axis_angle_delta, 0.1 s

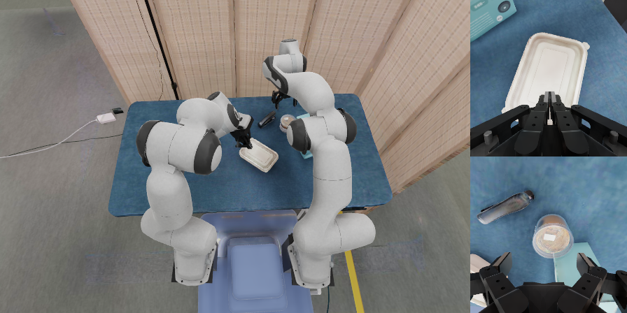R 679 -177 148, -31 -8 -95, 25 -97 0, 85. L 458 13 119, -18 -46 -87, -93 36 0, 1. Camera -187 41 1179, 48 3 -88, 2 -100 -2

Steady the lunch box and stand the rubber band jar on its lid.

right position: 1.9 -0.2 -2.6; rotation: -0.08 0.23 0.97 7.1
left rotation: -0.13 0.96 0.24 0.1; gripper: 0.0
